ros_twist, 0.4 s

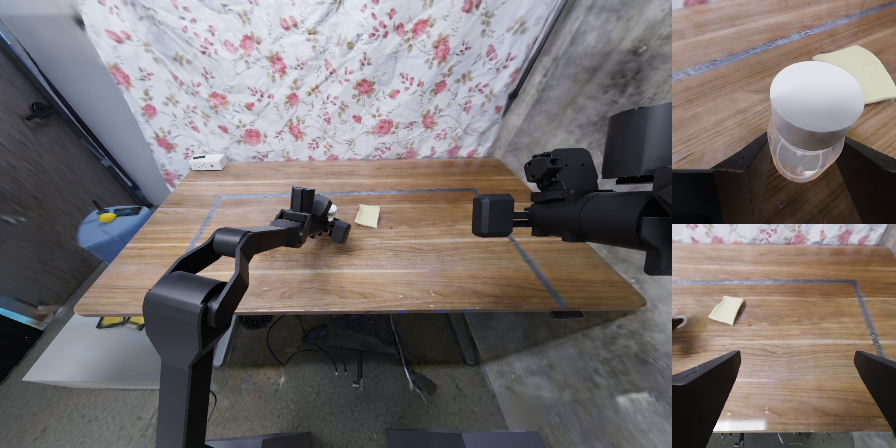R 351 -261 279, 76 -3 -65, -2 -100 2, 86. L 571 55 46, 70 -43 -57, -53 -85 0, 41. Camera 83 40 541, 69 0 -72, -2 -100 -1

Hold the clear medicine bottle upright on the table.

right_twist: {linear: {x: 0.000, y: 0.000, z: 0.000}, angular: {x: 0.00, y: 0.00, z: 0.00}}
right_gripper: {position: 0.086}
left_twist: {linear: {x: 0.000, y: -0.002, z: -0.020}, angular: {x: 0.00, y: 0.00, z: 0.00}}
left_gripper: {position: 0.022}
